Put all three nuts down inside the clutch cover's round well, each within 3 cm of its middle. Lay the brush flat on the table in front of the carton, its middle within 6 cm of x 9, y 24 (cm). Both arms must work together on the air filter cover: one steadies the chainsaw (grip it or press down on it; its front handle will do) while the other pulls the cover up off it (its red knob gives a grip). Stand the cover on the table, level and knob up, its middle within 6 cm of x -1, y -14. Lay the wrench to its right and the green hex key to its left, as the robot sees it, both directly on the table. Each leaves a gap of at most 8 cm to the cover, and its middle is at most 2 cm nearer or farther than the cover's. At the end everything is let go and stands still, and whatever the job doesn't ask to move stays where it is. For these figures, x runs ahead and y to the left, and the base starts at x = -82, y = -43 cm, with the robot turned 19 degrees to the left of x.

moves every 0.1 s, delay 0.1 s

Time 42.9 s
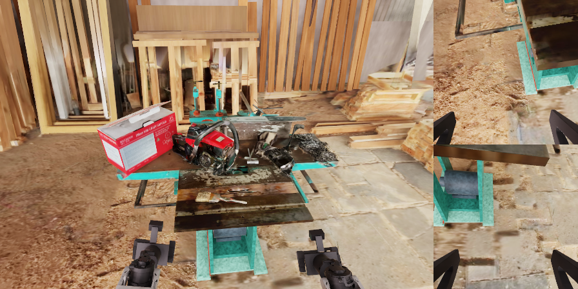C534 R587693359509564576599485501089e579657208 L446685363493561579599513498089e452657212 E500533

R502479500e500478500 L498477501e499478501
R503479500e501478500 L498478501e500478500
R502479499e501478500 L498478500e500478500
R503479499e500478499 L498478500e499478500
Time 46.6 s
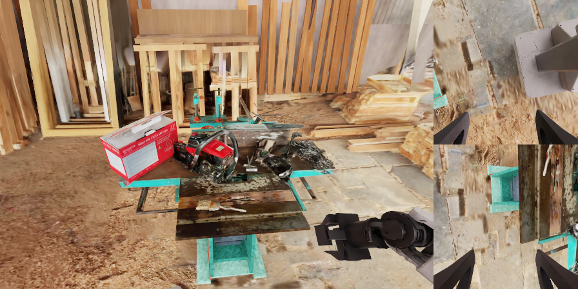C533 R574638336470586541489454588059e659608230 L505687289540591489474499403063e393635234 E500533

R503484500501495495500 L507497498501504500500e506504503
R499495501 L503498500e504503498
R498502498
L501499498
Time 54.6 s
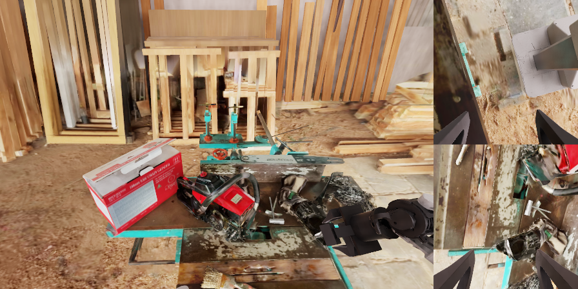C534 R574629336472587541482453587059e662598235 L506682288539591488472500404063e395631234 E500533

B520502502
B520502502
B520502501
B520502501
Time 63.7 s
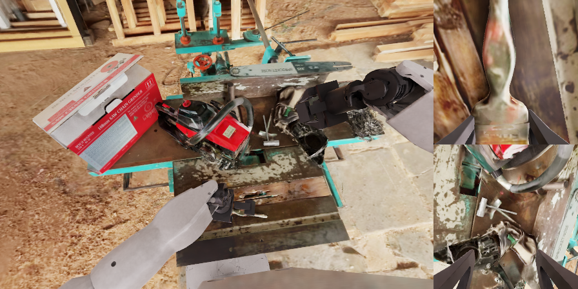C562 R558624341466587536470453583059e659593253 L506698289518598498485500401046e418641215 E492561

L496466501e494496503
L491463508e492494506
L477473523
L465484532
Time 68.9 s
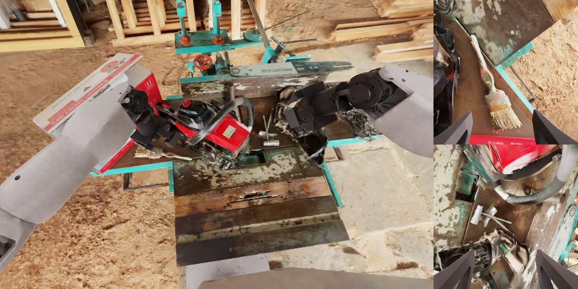C562 R545626341463586535456450575059e651600260 L451655335508599493445498416057e391608248 E492561

R431487509509482500500 L533440530506519503500e508470546
R436490510509482500500 L540454541505519502500e517469555
R442494509508482499500 L541457550504520502500e525466561
R455504511505489500500 L540457561505520503500e533465564
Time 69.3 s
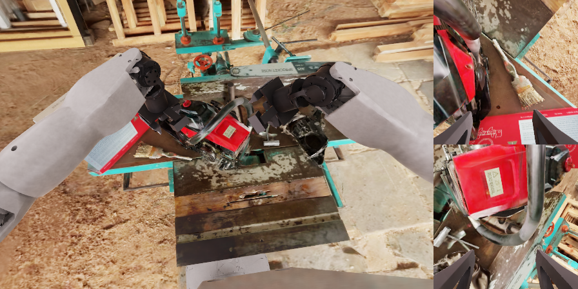C562 R520624344455583534438444554059e636609272 L460641344503600495429499430057e394600262 E492561

R464511513503495501500 L544455566505520502500e539462566
R475519513 L541464560505519502500e537463558
R481525511 L536475552504516502500e533466548
R488519508 L525496535503510501500e521475531
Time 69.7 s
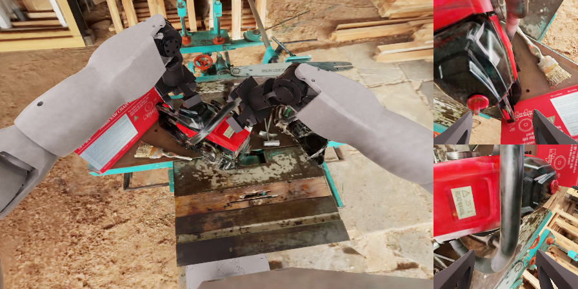C562 R509631350454581535436442550059e626613278 L472632362499600498416498446057e403592277 E492561

R492512505 L514510519502504500500
R497505503 L502515505
L499515501e496490501
L500507500e495488502
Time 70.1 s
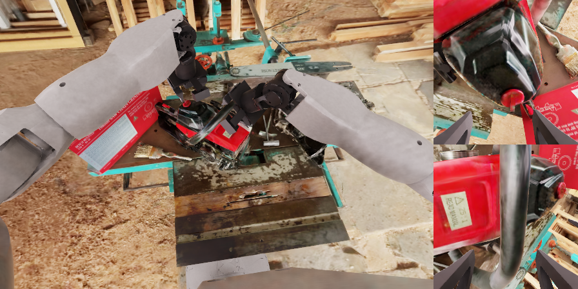C562 R507634351454581535436442550059e623615278 L476639366499600499414499450057e407587283 E492561

L499494503
L498487507503499499500
L499492504
L499497502
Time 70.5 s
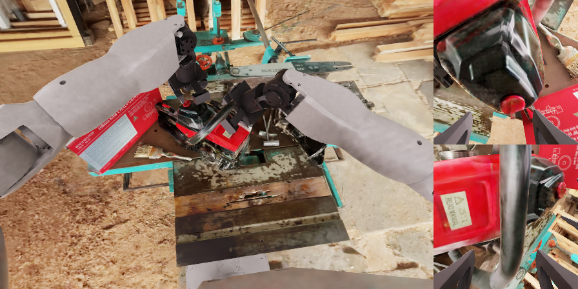C562 R507634351454581535436442550059e623615278 L475638366499600500414499449057e407586284 E492561

L500498502
L500498501
L500498501
L500498501
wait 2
R498501500500501500500 L500499500500500500464
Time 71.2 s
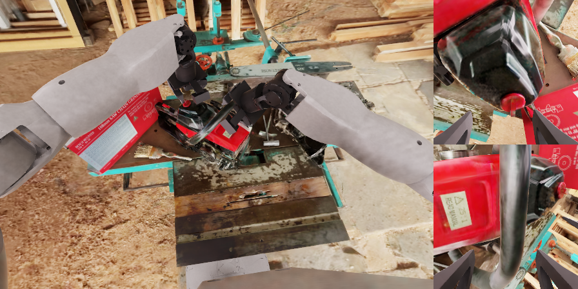C562 R507634351454581535436442550059e623615278 L476638367499600500414500449057e406585284 E492561

R495504501 L500499500500500500464
R494504502500502500500 L500499500500500500477
R493504500 L497500500e493482503
R493503500499501500500 L495501499499500499500e491479502
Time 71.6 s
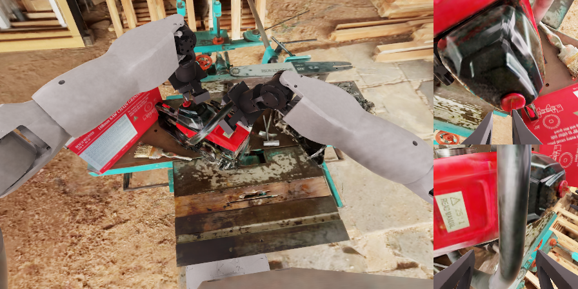C562 R506636352454581536436442551059e622616278 L476640366500600500414500450019e406584284 E492561

R494504501499502499500 L491495500
R494504502 L492492503
R493503501 L493498500
R494501501500501500500 L495501498e494488500
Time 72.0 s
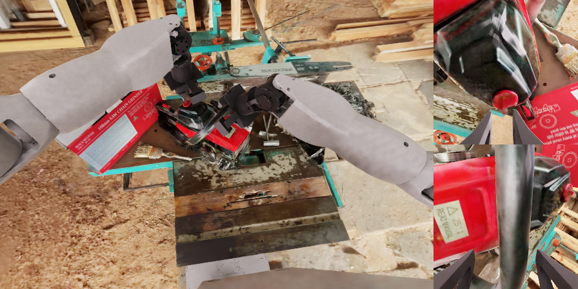C562 R504638352456582536437443553059e620617279 L472638367500600500414500449020e403580284 E492561

R497500501 L497505498e495487501
R498499500 L497503500
L499497503
L500500501
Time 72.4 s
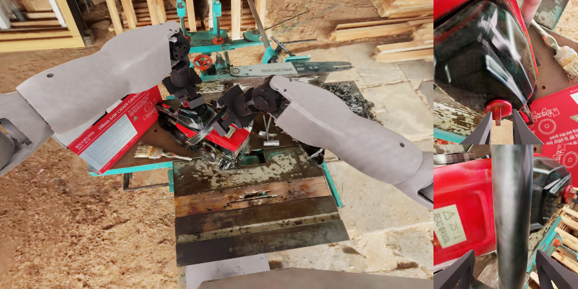C562 R503639352456582536437443553059e619618279 L472641365500600499414500449020e402578284 E492561

L500503500
L500504500e499492502
L500504500e499490503
L499503500
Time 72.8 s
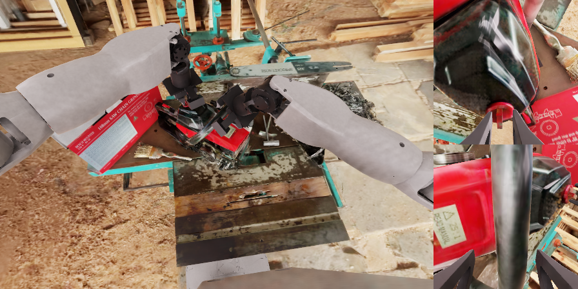C562 R503639352456582536437443553059e619618279 L472643365500600499413500450020e402577284 E492561

R500500500 L500500500
L500500500
hold
hold
R500500500500500500460 L501499500500500500480
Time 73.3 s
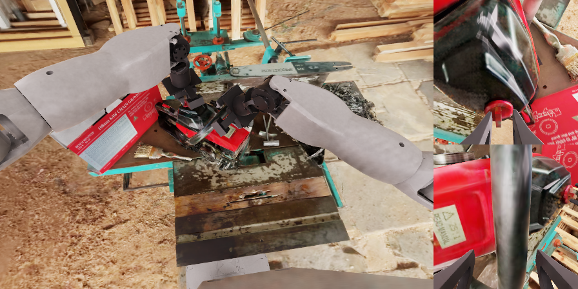C562 R503639352456582536437443553059e618618279 L471643366500600500414500449020e401576284 E492561

R500499500500500500460 L501499500500500500480
R500499500500500500460 L500499499500500500493
R503502498499500499475 L499500499500500501495
R502501498499500500476 L499500499500500501495
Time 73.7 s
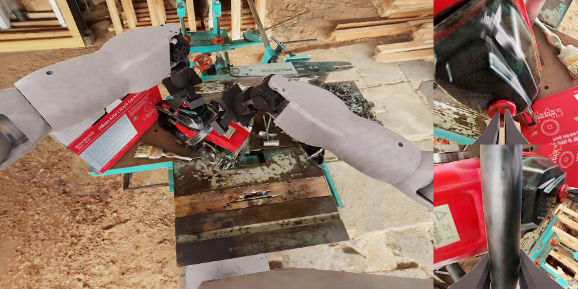C562 R502638353456581537437442552025e618618279 L472643366501600500414501449005e401575284 E492561

R501500499499500500476 L499500499500500500495
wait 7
L499491500
L499484500
L499466500
L499451500
L500443503
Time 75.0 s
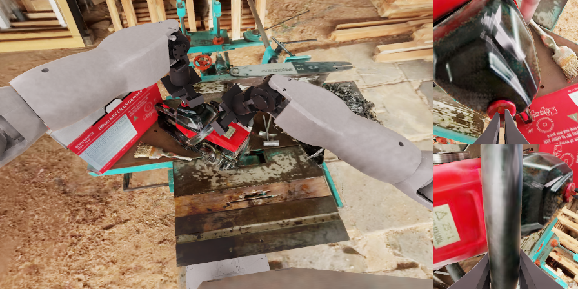C562 R502638353455582537437442552025e618617279 L470635364498600497414497449005e400572284 E492561

L505446507503501498495e496465506
L506462504e497467506
L505471504
L505481505
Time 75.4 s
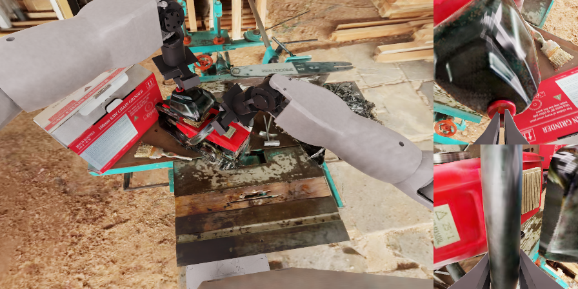C562 R503638353456582537437442552025e618617279 L470620365498600499414498449005e398563285 E492561

L505492502
L506497501
L506497501
L505497501
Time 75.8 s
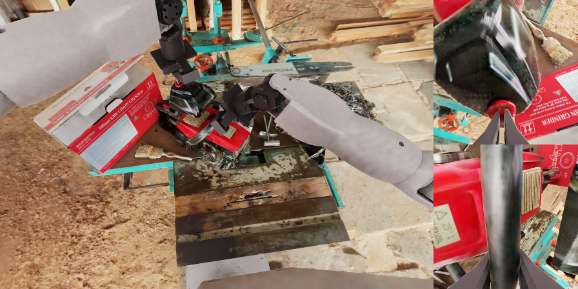C562 R503638353456582537437442552025e618617279 L470619366499600500414499449005e398561286 E492561

L503497501
L503498501
L502498501
L501498500
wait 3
R500499500500500500526
R500499500500500500526
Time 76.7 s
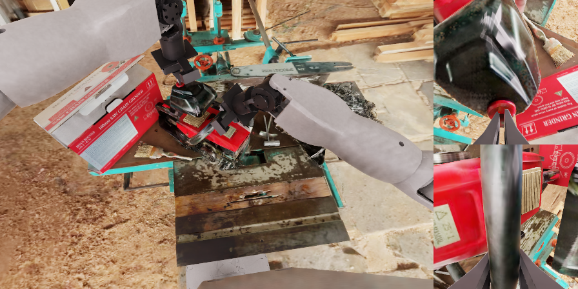C562 R503638353456582537438443553027e618617279 L471619366500600500414500449005e398561286 E492561

R500498500501499499522
R498497502502498500505
R499497502
R500497501
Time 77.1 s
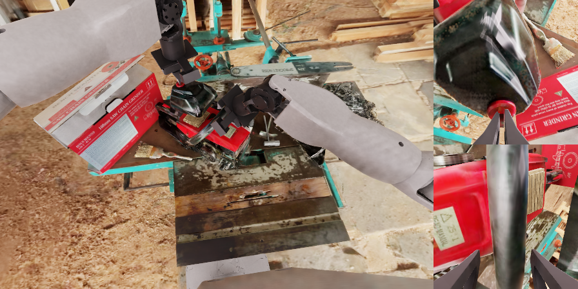C562 R503639352456582536437443553049e618617279 L471619366500600500414500449005e398561286 E492561

R500498501
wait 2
R505488496
R511478491
R520469487 L497492491
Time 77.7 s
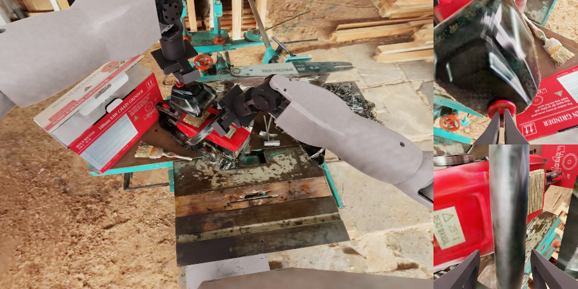C562 R504636350456583535436444553049e621616279 L471619366500600500414500449005e397560285 E492561

R527465488 L494485482501499500495e484484490
R541477494500496496500 L489475469e474478481
R553490500500490491500 L481466466504498501495
R565503509501488488500 L488470459504498501495
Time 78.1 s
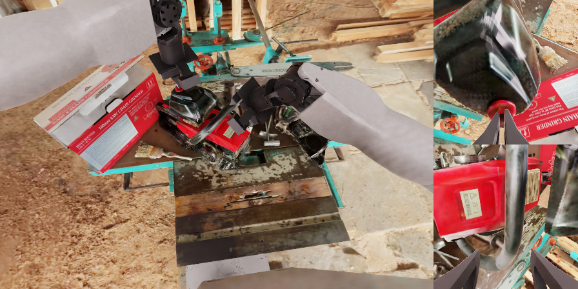C562 R517627346457585531430447547049e632609276 L470611355500600501414501449005e391557280 E492561

R571508514501487487500 L498480454503499501495
R564525516500486486500 L511491448503499501495
R556538518500485486500 L521498444504499501495
R538552518500485487500 L528504443504500501495
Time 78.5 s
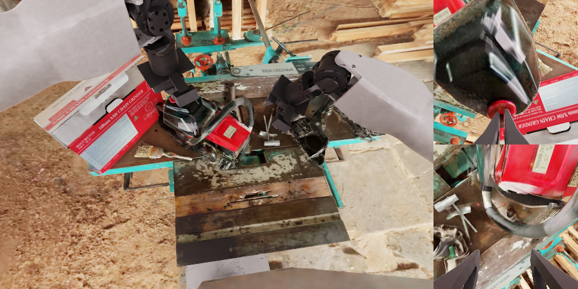C562 R543634353467591526413460529049e643600272 L474605334499600506415503447005e384554273 E492561

R525559516499485488500 L531508444503500501495e499498500
R516564515499486488500 L533517448503500501495e506503506
R510562517500486489500 L535523451504500501495
R507558515499486490500 L538532459
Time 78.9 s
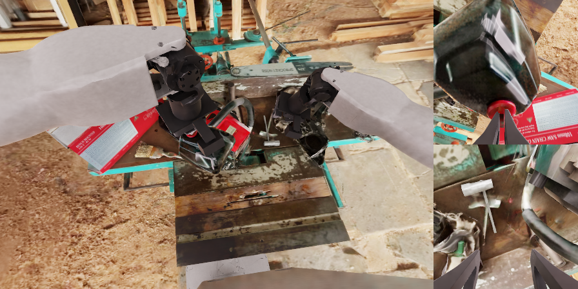C562 R552660359479596520403477509049e641602273 L486611314498599512417505445005e385556274 E492561

R505554513499487491500 L536544462498502500495
R502545512500493495500 L531555472495501500495
R498539511 L529558481495501500495e525548510
R495537508 L525561489496500500495e524555504
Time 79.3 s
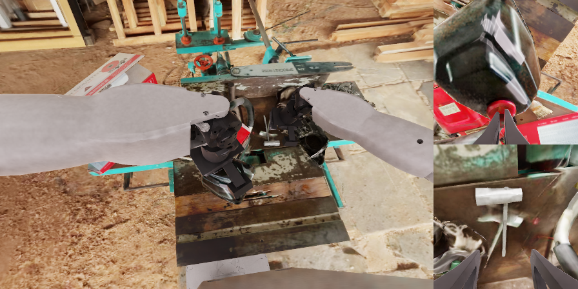C562 R554680364485597518401486497049e634608275 L499630302498600509416503447005e393567279 E492561

R493535505e485504510 L525568491495500499495e524559499
R494527502e490499510 L525576490494500500495e526561495
R497516503 L526579489494501500495e529562492
R498500509 L525575489494501500495e528559488
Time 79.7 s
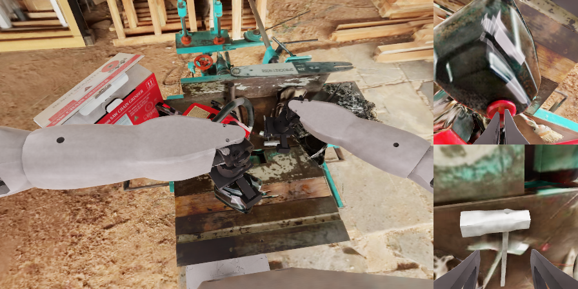C562 R552693364485598516401486497049e630610277 L507652301499600504416502446005e401586279 E492561

R498497506 L523572489494500499495e527556485
R499497503e501492507 L517562491496500500495e522548482
R498498501e502490507 L512552493e517541481
R499495503 L506539494
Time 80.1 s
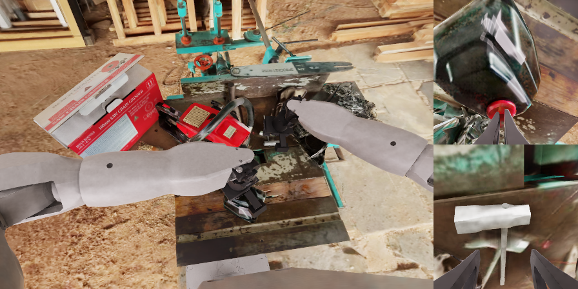C562 R551693364485598516401485496049e630609279 L513675299499600500416499445005e408602274 E492561

R502495505 L502529495
R502500500 L500517500e504517486
L500510502e503518485
Re502491506 L500511497
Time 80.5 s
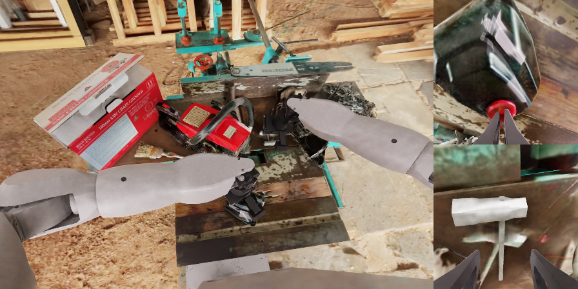C562 R551692366485597517401485497049e630608280 L514682300500600502416501445005e411610270 E492561

Re502490507 L498513492
R501495504 L499506498
R501495504 Le501504495
Le501504495
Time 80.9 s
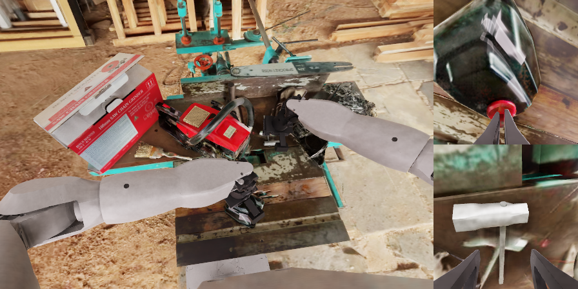C562 R551691367485597518401485497049e630606281 L514686298499600500416499445005e412613267 E492561

R499502497
R499502497 L499502497
L499501498
hold
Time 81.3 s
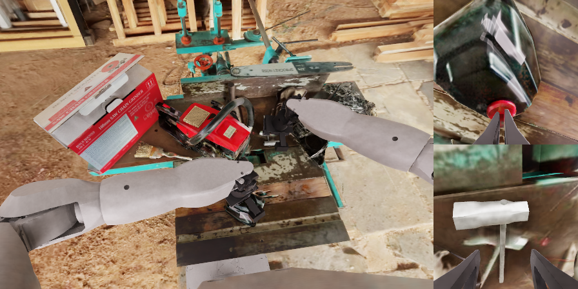C562 R551692366485597517401485497049e630606281 L514686298499600500416499446005e412614266 E492561

hold
hold
R500502501500500499473
R500505500499501499473
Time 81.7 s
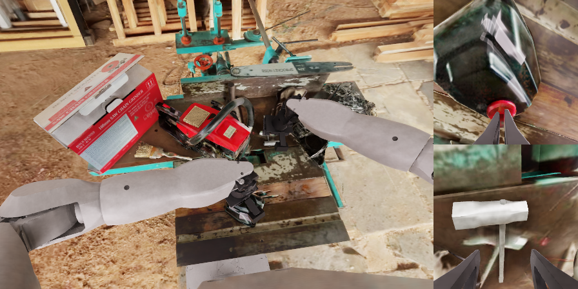C562 R551692366485597517401485497038e630606281 L514686298499600500416499446005e412614266 E492561

R500506501499501500485
R498506500
R497507499
R497507499
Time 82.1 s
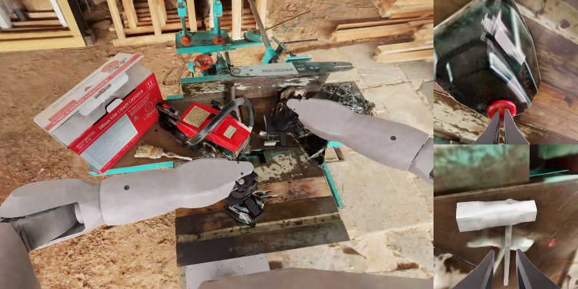C562 R552694367485597517401485499022e630606281 L514686298499600500416499446005e412614266 E492561

R497507499e497496505
R497506499e498495506
R498505500
R498500505
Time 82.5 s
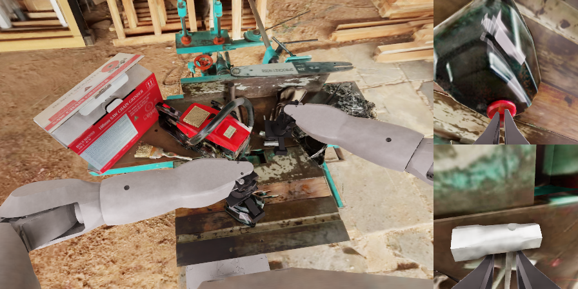C562 R552699365486598516401486498022e629606282 L514686298499600500416499446005e412614266 E492561

R497502503
R496504500
R496505499
R496505500
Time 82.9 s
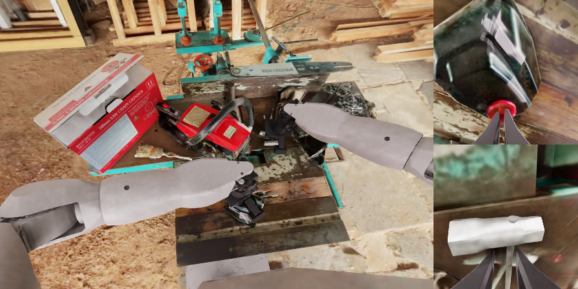C562 R552699366486598516401486498022e629606283 L514686298499600500416499446005e412614266 E492561

R500500500
R500500500
hold
hold
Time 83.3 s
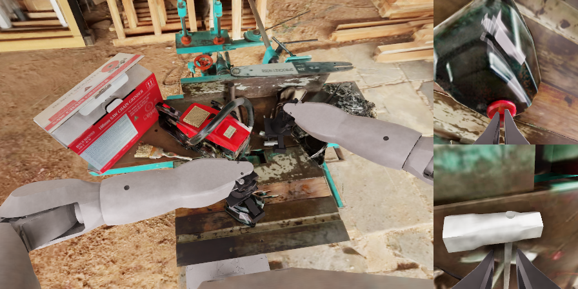C562 R552699367485597517401485498022e628606283 L514686298499600500416499446005e412614266 E492561

R497500499500500500478 L500499500499500500517
R495500499500500500478 L500499500499500499517
R496500499499500500492 L500499500500500499514
R497500498499499500495 L499501498
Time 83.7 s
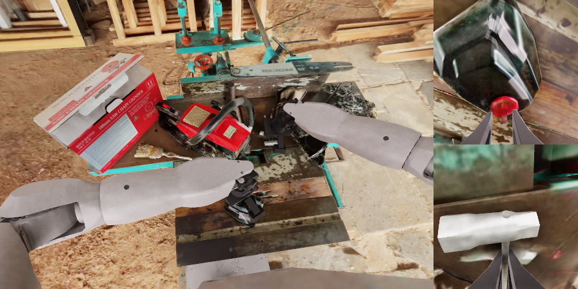C562 R552698367486597517401486499006e628606283 L514685298500600500416500446020e412614266 E492561

R497500499500499500495 L499489499
R498500499500500500495 L499476499
R499488498 L493466499501499500500e489490500
R499476498 L485461505503498499500e481485499
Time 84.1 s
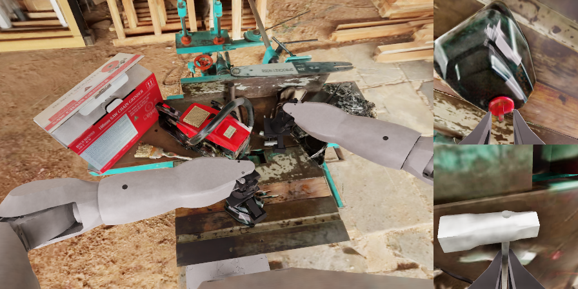C562 R552698366486598517401486499006e629606283 L514678296500600499416499446021e409612266 E492561

R500466499 L462473504505493498500
R505461502e516479503 L443484501508489498500
R508461499501503500495e519479500 L427492499509487498500e437475451
R510463494502506500495 L427495497509487498500e440475446
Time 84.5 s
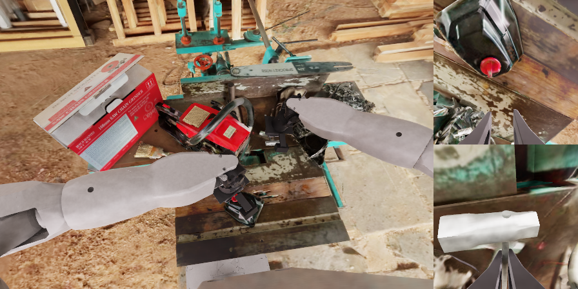C562 R552687363486598515401486500006e633602282 L501670298503600507421507439021e397606259 E492561

R507479494501505500495 L439495497507489498500e452478454
R512492475500513500495 L440493498508489498500e454476452
R510500477500512499495 L451495498506491499500e465479460
R512501461499515501495 L450496498506491499500e467478458
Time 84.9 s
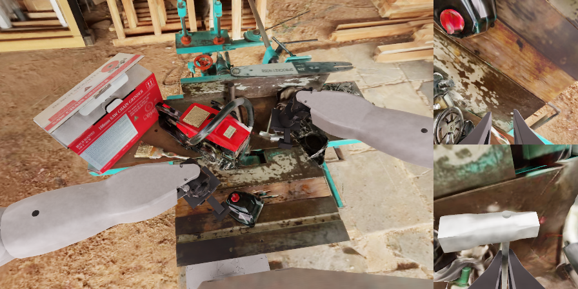C562 R554679357488597519402485513006e639598279 L482669298505598517430515431021e382599245 E492561

R512500477500512500495 L460496498505493499500
R514497465499516500495 L457496497505493499500
R512499476499513499495 L465497498504494499500
R511497464500516501495 L459496497504493499500
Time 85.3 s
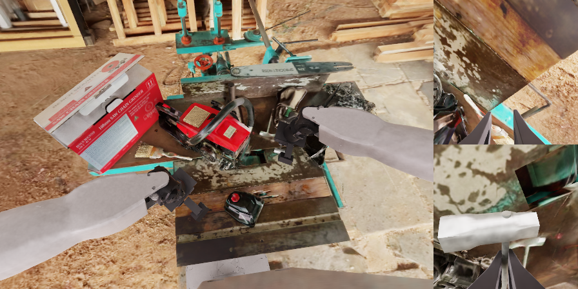C562 R559680345493598520407486534006e646598271 L468667298506597525436523426021e373592232 E492561

R510499476500512500495 L465497497504494499500
R510500461499517500495 L457496497505492499500
R508502474500513499495 L465496497504493499500
R505501461500516500495 L458495496504493499500
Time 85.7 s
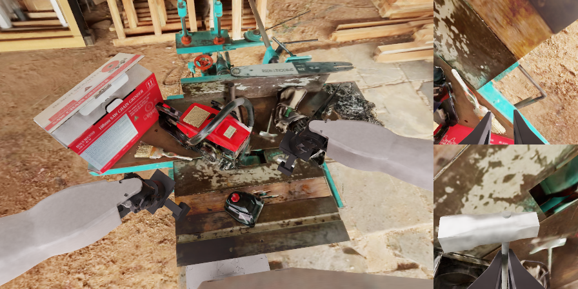C562 R562680334497598521416486553006e650597265 L454666298506595532444530423021e366584221 E492561

R505501473499512500495 L466496498503494499500
R503502463499516500495 L457495496504492499500
R502502477500512500495 L468496497504494499500
R501502466500516501495 L457496496505493499500
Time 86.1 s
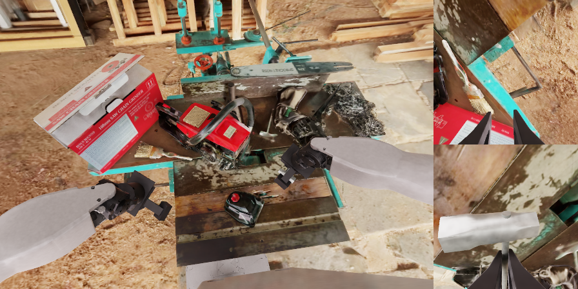C562 R563681322502598521429487570006e653598260 L441664298505592538452536420021e362576211 E492561

R500501476500512500495 L469497498503495499500
R499505463499517500495e502510482 L466497497503494500500
R496508450500524500495e499516476 L463496498504493499500
R493510437500531500495 L469496497503494499500
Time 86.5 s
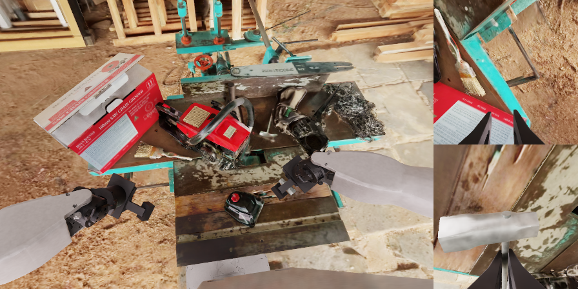C562 R565682313508597523449484585006e654600254 L430663298505589545459543419021e359568203 E492561

R488515422497532501495 L473497497502496501500
R488515429497529501495e469572395 L487497500
R490513437500533501495e450585362 L497499499
R494520439501533501495e444582356
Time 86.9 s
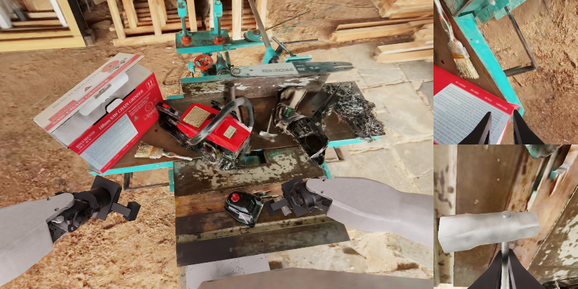C562 R561685298511598519466486593006e651609245 L422663298502588547462544418021e359564199 E492561

R497531432498533501495e441578351
R501538432497531500495e439572352
R506542438497529500495e438566355
R510542444497527499495e437559360
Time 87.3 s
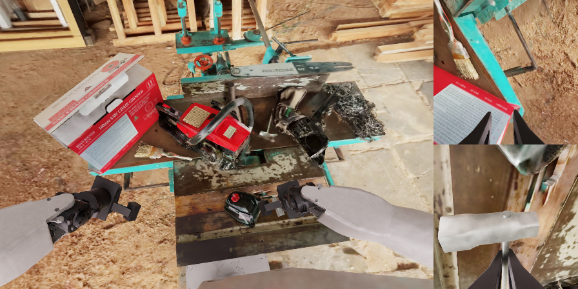C562 R556687293510598519473484595006e645619233 L423663297502588547462544418021e359564199 E492561

R515541451497524498495e438551367
R517537454496522497495e445541382
R519533457496519497495e453532397
R519529460495516497495e461523413
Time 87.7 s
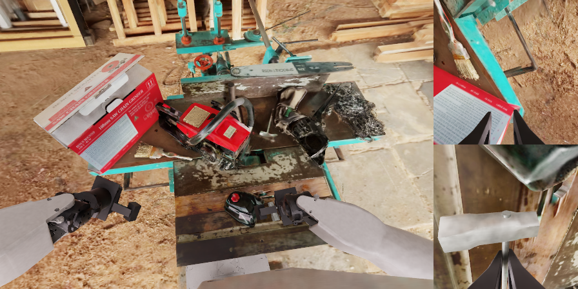C562 R555691290511597520483482597006e638627218 L423663297502588547462544419021e359564199 E492561

R517523466496513497495e469515431
R513517473496509498495e478509449
R507511480497505499495e486504468
R500505488
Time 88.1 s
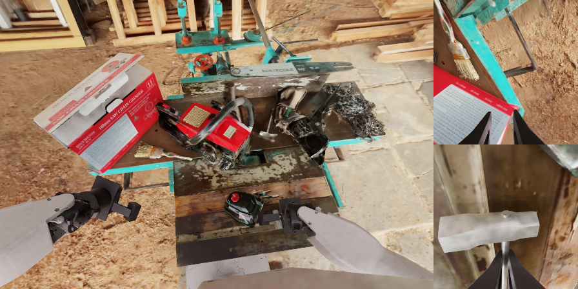C562 R560698281516598515494486599006e631632203 L423663297502588547462544419021e359564199 E492561

R499500498
hold
hold
R500499500499500500527
R500499500499500500527
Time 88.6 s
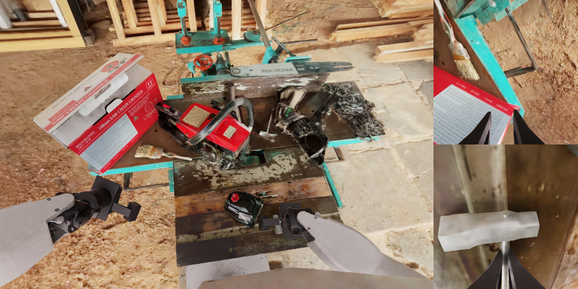C562 R559698280515598514494487599012e630632200 L423663297502588547462544419021e359564199 E492561

R500499501500500500521
hold
hold
hold
